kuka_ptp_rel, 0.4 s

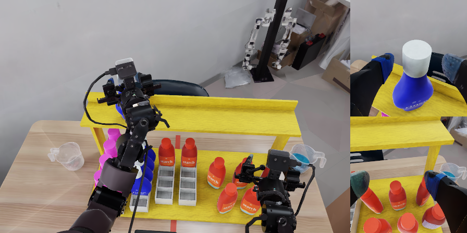R joints -20 34 15 134 32 -22 -31, 319 -247 318, 95 -11 -30, -12 -99 1, 67. L joints -58 1 20 87 22 33 68, 484 150 446, 90 39 -19, 40 -92 0, 59. Camera -79 -25 940, 65 4 -76, 5 -100 0

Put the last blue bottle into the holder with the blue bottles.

R: GRIP(67.5)
L: PTP_REL {A1 -0.11, A2 -0.03, A3 0.26, A4 -0.23, A5 0.14, A6 0.14, A7 0.12}
L: GRIP(17.7)
